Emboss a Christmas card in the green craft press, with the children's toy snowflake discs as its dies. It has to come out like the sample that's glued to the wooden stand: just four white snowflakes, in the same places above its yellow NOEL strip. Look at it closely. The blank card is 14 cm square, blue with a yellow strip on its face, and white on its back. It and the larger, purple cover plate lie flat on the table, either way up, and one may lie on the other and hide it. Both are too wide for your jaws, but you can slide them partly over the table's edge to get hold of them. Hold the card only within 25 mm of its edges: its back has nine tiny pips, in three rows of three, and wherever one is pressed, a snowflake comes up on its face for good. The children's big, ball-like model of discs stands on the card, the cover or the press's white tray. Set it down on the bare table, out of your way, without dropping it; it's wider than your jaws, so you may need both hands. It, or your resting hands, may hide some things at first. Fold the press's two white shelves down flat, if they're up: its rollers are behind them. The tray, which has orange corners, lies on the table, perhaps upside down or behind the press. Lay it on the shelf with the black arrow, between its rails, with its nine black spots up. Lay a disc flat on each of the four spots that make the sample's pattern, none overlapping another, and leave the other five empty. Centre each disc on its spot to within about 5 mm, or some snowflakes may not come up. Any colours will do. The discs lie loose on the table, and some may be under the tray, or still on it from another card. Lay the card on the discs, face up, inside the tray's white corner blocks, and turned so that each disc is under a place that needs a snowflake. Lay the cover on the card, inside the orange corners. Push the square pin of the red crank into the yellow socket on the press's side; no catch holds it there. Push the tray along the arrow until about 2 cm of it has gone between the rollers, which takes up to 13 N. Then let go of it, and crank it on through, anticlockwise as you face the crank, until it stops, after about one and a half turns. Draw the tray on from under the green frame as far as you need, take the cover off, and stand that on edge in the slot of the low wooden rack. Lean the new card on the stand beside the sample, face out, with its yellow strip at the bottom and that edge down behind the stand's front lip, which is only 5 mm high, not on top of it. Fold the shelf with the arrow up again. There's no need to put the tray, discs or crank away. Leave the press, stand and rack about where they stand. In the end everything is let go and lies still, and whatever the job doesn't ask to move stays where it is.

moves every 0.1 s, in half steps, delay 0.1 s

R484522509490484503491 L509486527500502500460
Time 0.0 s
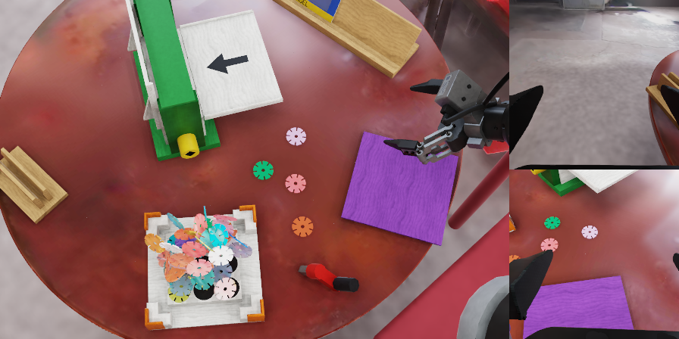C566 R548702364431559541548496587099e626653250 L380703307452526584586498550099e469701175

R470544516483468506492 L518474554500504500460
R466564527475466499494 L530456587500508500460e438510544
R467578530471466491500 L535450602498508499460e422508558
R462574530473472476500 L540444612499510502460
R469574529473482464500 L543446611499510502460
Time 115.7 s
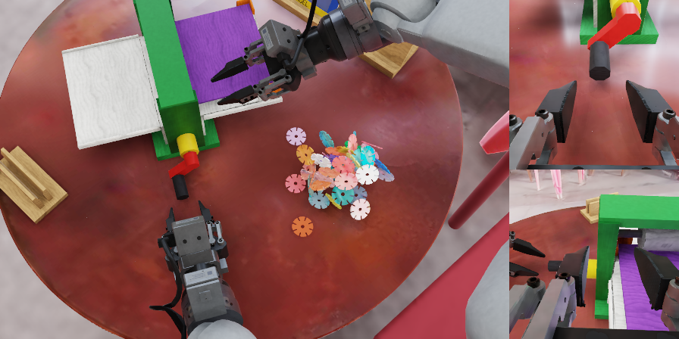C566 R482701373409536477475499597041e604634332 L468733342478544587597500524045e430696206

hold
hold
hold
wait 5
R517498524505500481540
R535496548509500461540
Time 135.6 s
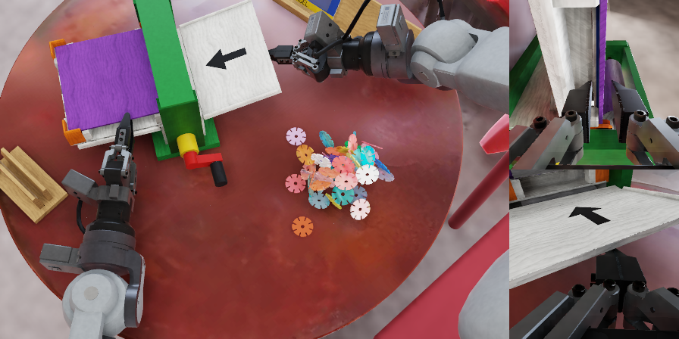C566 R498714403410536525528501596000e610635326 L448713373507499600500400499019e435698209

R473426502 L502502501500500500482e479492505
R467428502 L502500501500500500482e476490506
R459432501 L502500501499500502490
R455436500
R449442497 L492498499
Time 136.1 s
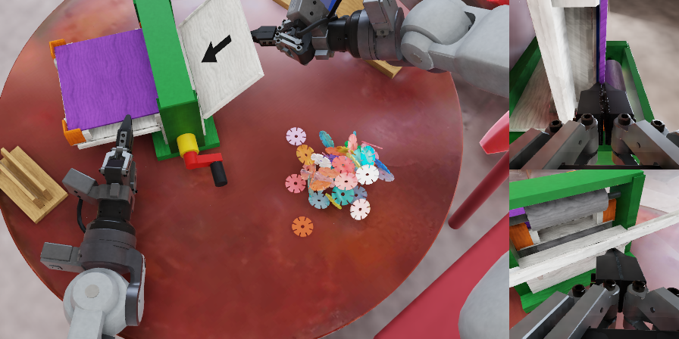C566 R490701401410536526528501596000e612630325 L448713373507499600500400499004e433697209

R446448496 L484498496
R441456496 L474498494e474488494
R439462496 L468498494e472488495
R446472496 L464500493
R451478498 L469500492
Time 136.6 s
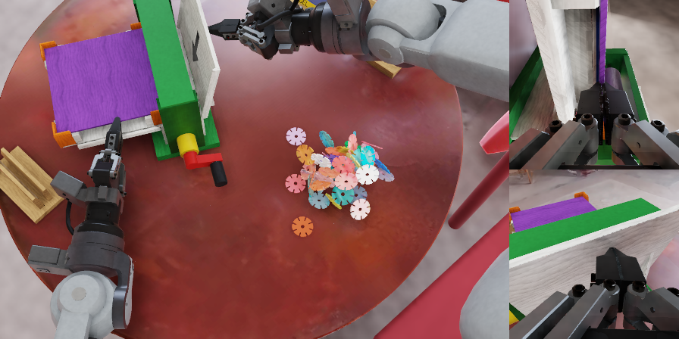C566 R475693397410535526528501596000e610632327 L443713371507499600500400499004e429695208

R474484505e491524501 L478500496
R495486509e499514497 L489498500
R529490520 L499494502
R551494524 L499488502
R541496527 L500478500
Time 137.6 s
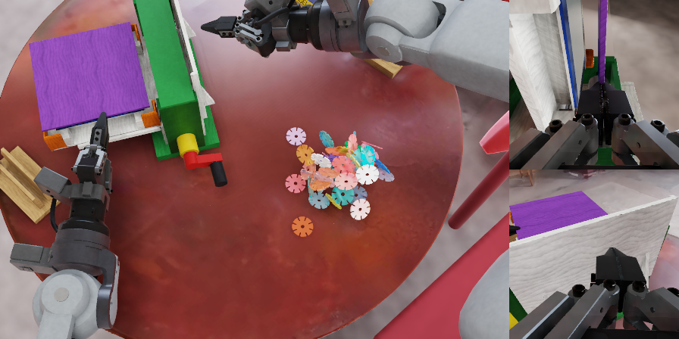C566 R476691397410534525527501596000e611632326 L440707371507500600501400500004e425693207

R506496513 L502494501
R505496510 L502496501
R505496510 L502494501
R505498508 L502496501
R505498508 L502496501
R505498508 L502496501
R503498508 L502496501
R503498508 L502496501
R502498505 L500496500
R502500505 L500496500
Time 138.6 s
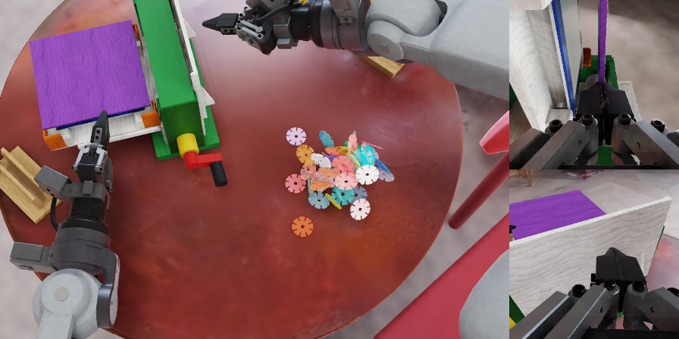C566 R477690398410534526528500596000e611632326 L440706371507500600500400500004e424693206

R502500505
R503500503
R501498503
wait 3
L486486480498492516497
L472474457498484532497
L465458437499478542497
L464454428497476551497
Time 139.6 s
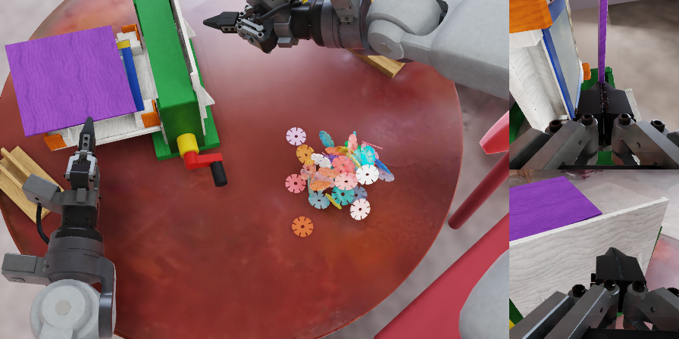C566 R477690399410534526528500596000e611632326 L434703365497502600517402502004e422691201

L466452427497476552497
L466458429493474551497e487486452
L472472435487476549497e498494461
L468482438486474548497
L472494450483476545497
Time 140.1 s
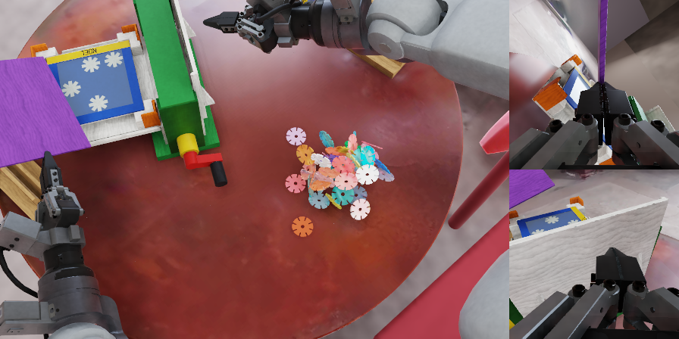C566 R477690399410534526528500596000e611632326 L422694347472502596560423520004e417688190

L481506460479480537497
L481510471472480539497e512510507
L481516478465478540497e521518523
L490524494460476532497
L495528509455476528497
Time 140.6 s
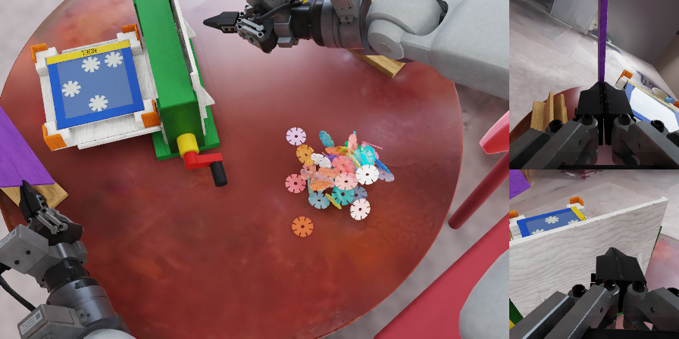C566 R477690399410534526528500596000e611632326 L415698338450513585576459551004e418689192

L497526518451478526497
L496532522450480523497
L497536518466486515497e549522562
L496540509479490509497e549522528
L493534497490494505497
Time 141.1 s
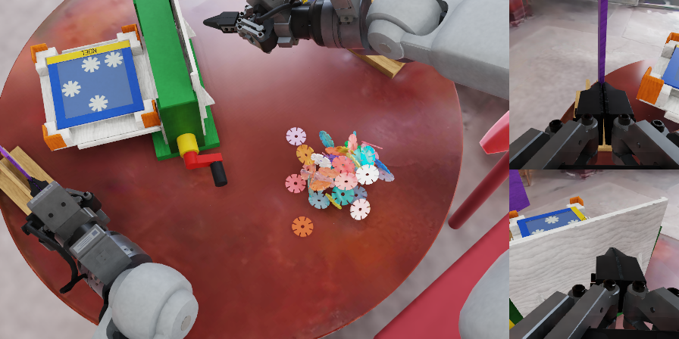C566 R477690399410534526528500596000e611632326 L415705341433530568570497571004e426693211

L496512500
L496502499
hold
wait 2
L499510497
L499520497
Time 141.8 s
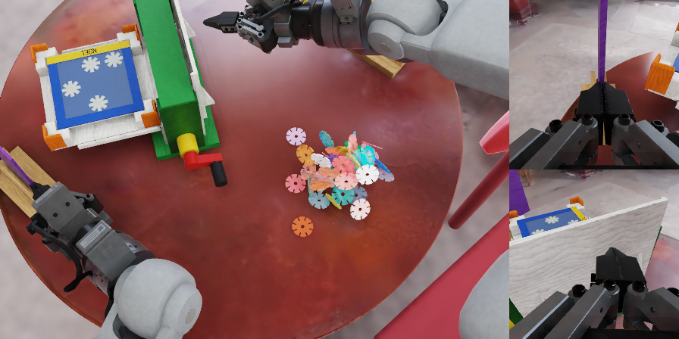C566 R477690399410534526528500596000e611632326 L414708341431531566569500572004e429695211

L499536497
L499542497e523512485
L499544497e525514486
L501544498
L498530499
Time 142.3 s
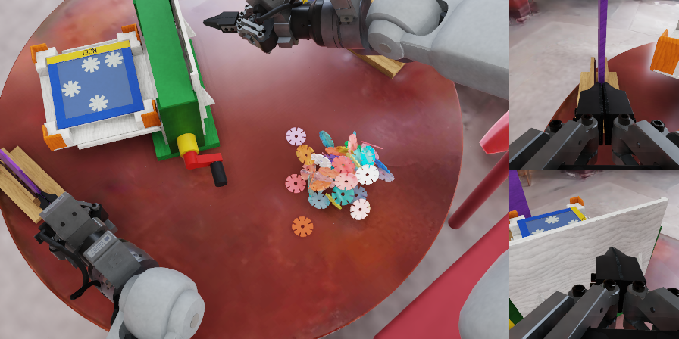C566 R477690399410534526528500596000e611632326 L414716341431531566569500572004e432697209

L500524500
L502512501
L502506501
hold
hold
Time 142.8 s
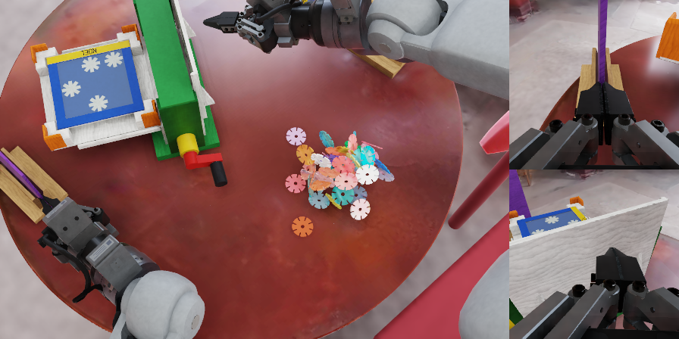C566 R477690399410534526528500596000e611632326 L414720341431531565569500573004e433697209

L502504501
L502508501
L500508500500500500523
L500504500500500500523
L502502501500500500518
L502502501500500500506
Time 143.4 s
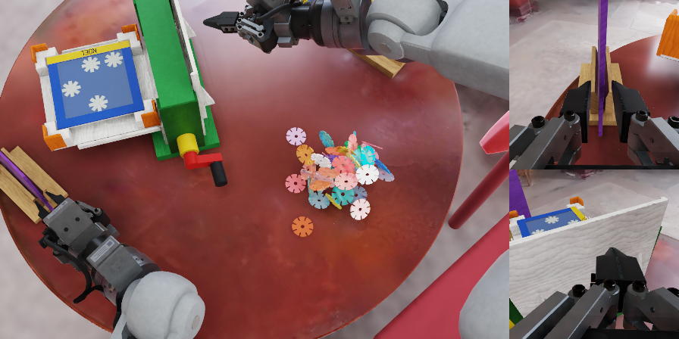C566 R477690399410534526528500596000e611632326 L414721341431531566569500573022e433697209

hold
hold
hold
L518494481
L537486465
L551488475520508488495
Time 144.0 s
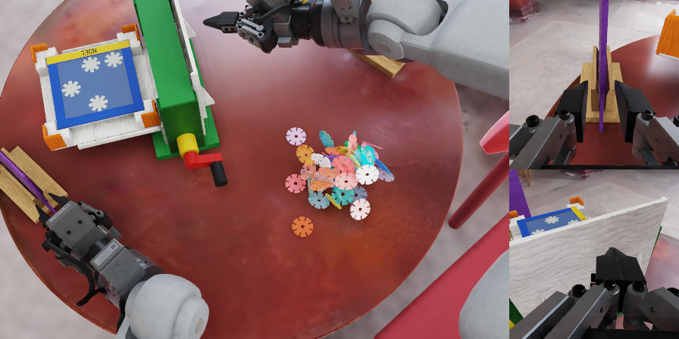C566 R477690399410534526528500596000e611632326 L417720337431531565569500573026e434697205

L550492492539514477495e512508436
L540500501546516471500e511506433
L539502509550518466500
L529502518546514460500
L527504525541512456500
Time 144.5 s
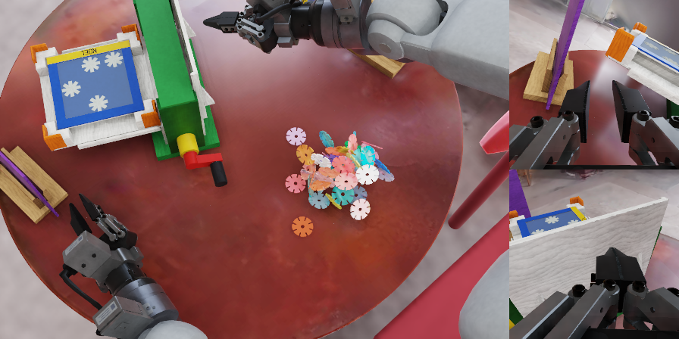C566 R477690399410534526528500596000e611632326 L429718339448517583572456554022e436699194

L519492540539512451500
L515496544532512446500
L511488549530510445500e543514506
L510486551530510445500e557518509
L512494547529510443500
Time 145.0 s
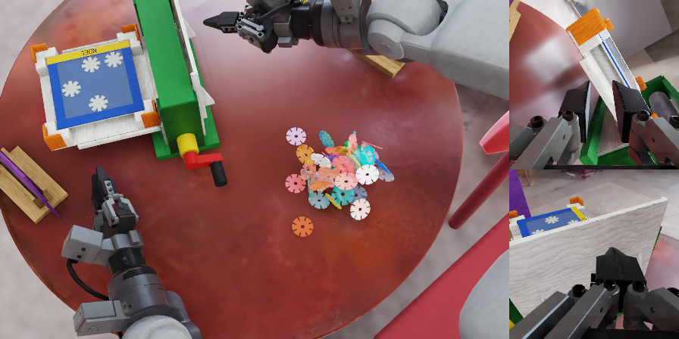C566 R477690399410534526528500596000e611632326 L437716351465509593543413524022e442700194

L507494548528510444500
L509494544525510452500
L505498536520508459500
L502506518509502478500
L497506503e489498506
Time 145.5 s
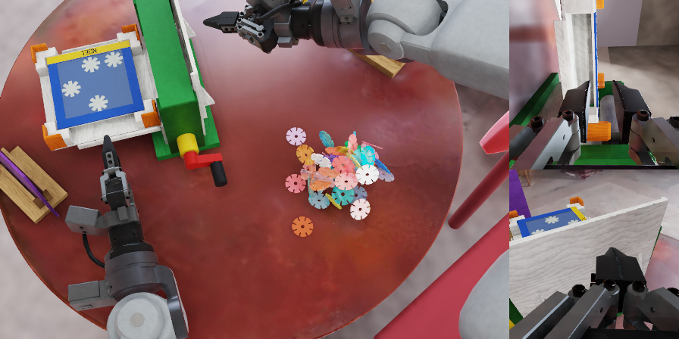C566 R477690399410534526528500596000e611632326 L440713363476500597501400500022e451703200

L498504499e483496500
hold
hold
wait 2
L493500517502500501495
L489502534502502501495
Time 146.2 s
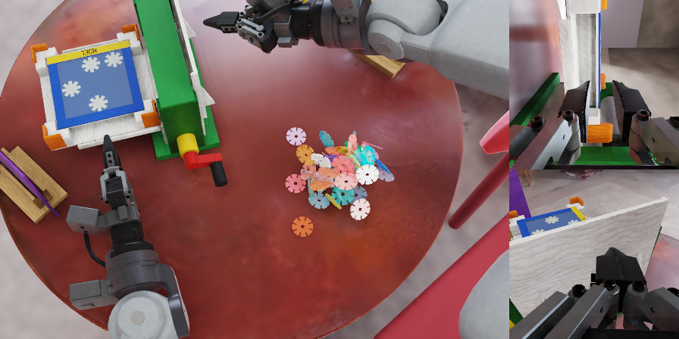C566 R477690399410534526528500596000e611632326 L440714363475500597500400500021e449703201

L488504541
L484504535e470490538
L491504524e465488529
L495502519
L498504516
